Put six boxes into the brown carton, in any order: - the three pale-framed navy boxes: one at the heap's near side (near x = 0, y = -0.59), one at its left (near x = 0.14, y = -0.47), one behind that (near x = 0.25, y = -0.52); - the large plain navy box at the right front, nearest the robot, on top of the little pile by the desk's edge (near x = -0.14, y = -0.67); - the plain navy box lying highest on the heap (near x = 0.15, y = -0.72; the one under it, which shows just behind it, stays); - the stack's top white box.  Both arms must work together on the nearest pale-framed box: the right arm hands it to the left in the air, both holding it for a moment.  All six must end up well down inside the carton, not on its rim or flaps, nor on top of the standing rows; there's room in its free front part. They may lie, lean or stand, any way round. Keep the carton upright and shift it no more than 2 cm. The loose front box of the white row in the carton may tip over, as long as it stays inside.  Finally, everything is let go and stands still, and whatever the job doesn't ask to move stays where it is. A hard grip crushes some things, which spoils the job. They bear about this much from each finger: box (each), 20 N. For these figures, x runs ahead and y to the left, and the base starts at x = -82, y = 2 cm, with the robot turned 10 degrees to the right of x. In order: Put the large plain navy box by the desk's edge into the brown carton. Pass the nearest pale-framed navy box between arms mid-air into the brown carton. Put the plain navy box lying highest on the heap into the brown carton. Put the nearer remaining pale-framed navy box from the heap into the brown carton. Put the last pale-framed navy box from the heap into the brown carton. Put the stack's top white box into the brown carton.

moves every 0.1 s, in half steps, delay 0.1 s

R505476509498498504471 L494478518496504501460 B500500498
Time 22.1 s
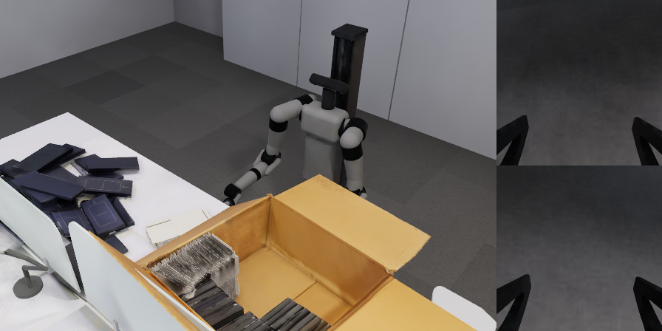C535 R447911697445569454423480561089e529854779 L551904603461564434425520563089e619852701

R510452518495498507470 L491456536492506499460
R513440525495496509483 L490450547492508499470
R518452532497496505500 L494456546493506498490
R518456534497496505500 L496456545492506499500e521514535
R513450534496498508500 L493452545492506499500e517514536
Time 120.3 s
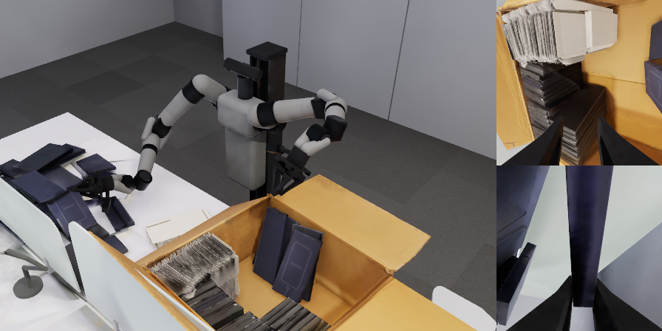C535 R342786621409493458523409464016e409776718 L520728540450581469564559550029e566708636

hold
hold
hold
hold
R514480492500492494500 L474500514498502507516
R529458484499486487500 L449498527498506513516
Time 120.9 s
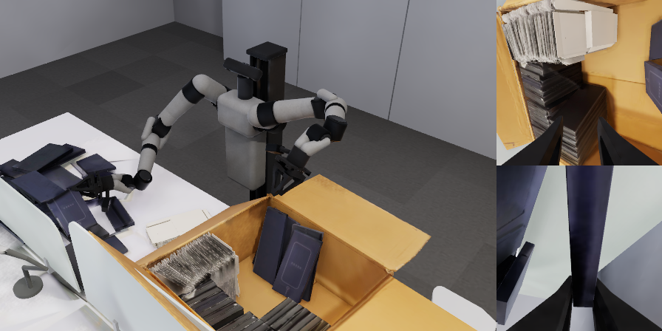C535 R343785621410494458523409464016e408775719 L520728540449580469563559550033e566708637

R533442477498482483500 L438494534497508514510
R533446477499480482500 L441492531497506514500
R536454477499478479500 L443494533498504513500
R537454478498478477500 L443496533498504513500
R537454478498476477500 L443498533497506514500
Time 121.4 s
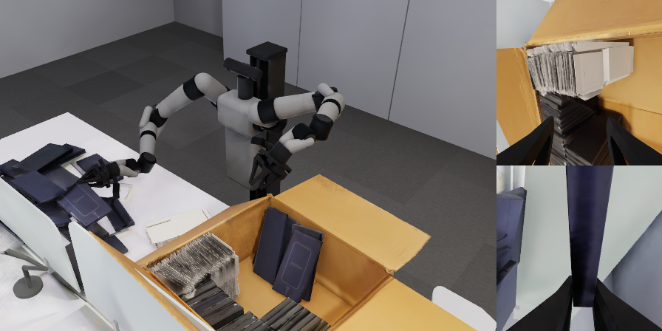C535 R353773615418507443513406469016e404767725 L504727549438574472560567544045e567705641

R536448477498476477500 L443498533498506516500
R537452475498478477500 L443502533498506516500
R542454474498478477500 L443500533497506514500
R546454473498476477500 L443504533498506513500
R544454474496476479500 L444504531498504513500
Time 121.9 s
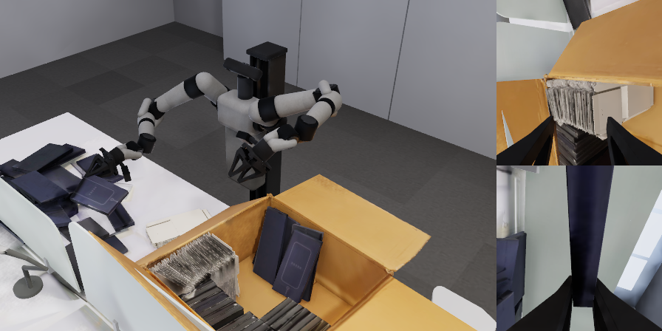C535 R364762609435522428499404472016e402761729 L488727558427565476554575539045e568704644

R546456473496476479500 L443508530498504516500
R547460471496474476500 L441508531497506514500
R552460470496474476500 L443510530498506513500
R553458469495476477500 L440508533498508513500
R562460463495476477500 L440510533498508513500
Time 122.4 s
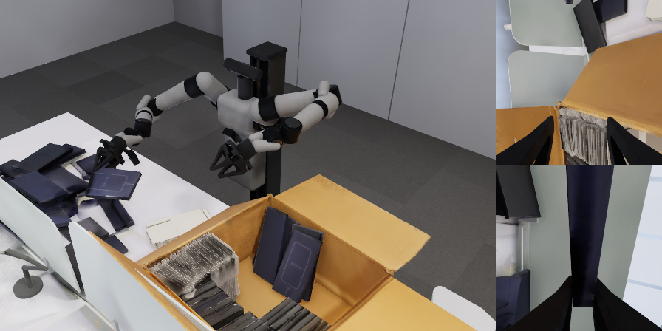C535 R374752603456532416485405472016e401759729 L474728566419555480547581536045e568705643

R562460463496476479500 L439512531498506516500
R560462464496478482500 L437510530498506516500
R556466466495482483500 L437512530498506513500
R534480478496490490500 L439514528498508513500
R513490490499496496500 L437516530500508514500
